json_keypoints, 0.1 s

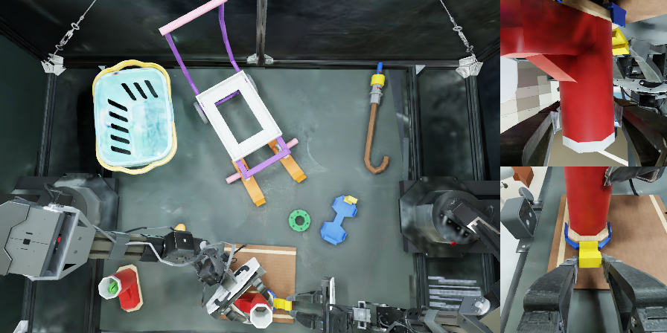R -223 -85 38, 1 94 -34, 100 -1 1, 22. L -219 -7 101, -65 -63 -42, 70 -72 0, 48. Camera 3 7 866, 15 2 -99, 1 -100 -1
{"right": {"points": [-224.3, -198.3, 78.8, -244.0, -85.3, 37.8, -202.4, -85.6, 38.2]}, "left": {"points": [-140.3, 69.1, 151.3, -195.0, -31.2, 101.3, -242.2, 17.4, 101.5]}}

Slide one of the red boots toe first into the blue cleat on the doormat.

{"right": {"points": [-223.3, -185.6, 102.2, -232.2, -80.4, 44.3, -212.2, -80.5, 44.4]}, "left": {"points": [-140.8, 70.0, 150.0, -210.5, -14.4, 99.4, -227.0, 2.6, 99.5]}}
